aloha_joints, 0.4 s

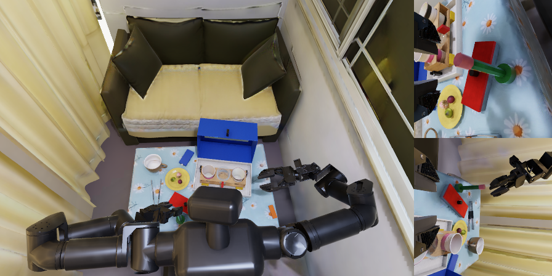R joints 70 -104 -25 -91 -68 -46 62, 330 -248 252, -4 95 -32, 100 4 1, 36. L joints -20 102 -63 -157 -91 -9 -32, 246 177 192, 48 -39 -79, 41 89 -19, 37. Camera -143 45 1392, 54 -3 -84, -5 -100 1
[-0.350, 1.785, -1.102, -2.735, -1.587, -0.157, -0.567, 0.45, 1.219, -1.812, -0.431, -1.586, -1.188, -0.794, 1.079, 0.43]

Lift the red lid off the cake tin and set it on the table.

[-0.462, 1.371, -0.922, -2.589, -1.034, -0.407, -1.094, 0.46, 1.219, -1.812, -0.431, -1.586, -1.188, -0.794, 1.079, 0.44]
